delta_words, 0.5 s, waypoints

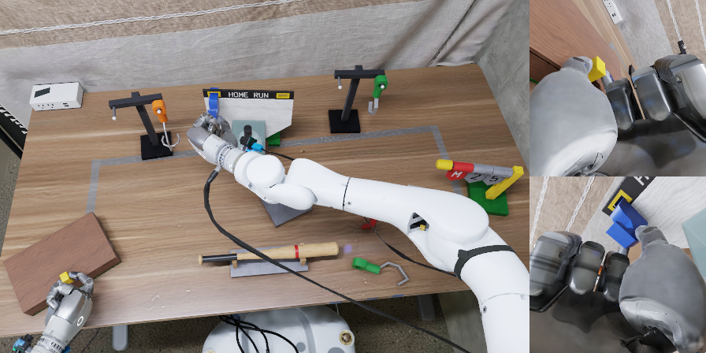R -127 816 597, 4 12 99, 100 -1 -4, 18, tips -46 -146 237, -44 -171 237, -21 -138 141, 0 -139 138, 20 -145 131. L -472 966 242, -58 17 80, 79 -15 60, 17, tips -49 148 233, -48 174 234, -21 140 139, 0 142 135, 20 148 127. Camera 1030, 0 88 47, 100 0 0

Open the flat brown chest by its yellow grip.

R left 1 down 11 away 2 tipaway 6 close 18t500500500i500501500 L left 6 up 43 away 11 tipnear 8 tipright 5 close 17i500500500
